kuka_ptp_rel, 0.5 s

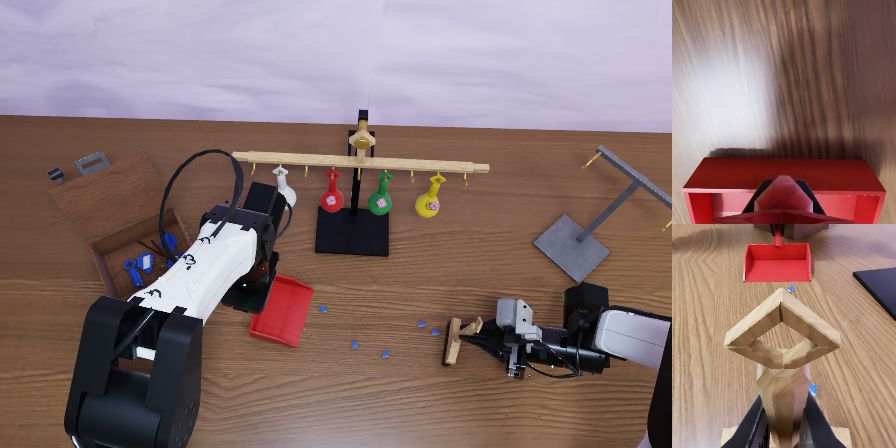R joints -16 111 46 -34 -74 -99, 287 -162 82, 22 94 -26, 97 -23 0, 14. L joints -14 114 77 -54 -6 -89, 354 190 56, 2 10 -99, 97 -23 0, 14. Camera 66 59 849, 47 -1 -88, 1 -100 2

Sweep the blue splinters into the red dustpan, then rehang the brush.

R: PTP_REL {A1 9.00, A2 -4.39, A3 -9.74, A4 34.98, A5 1.99, A6 31.05}
R: GRIP(0.0)
L: GRIP(0.0)
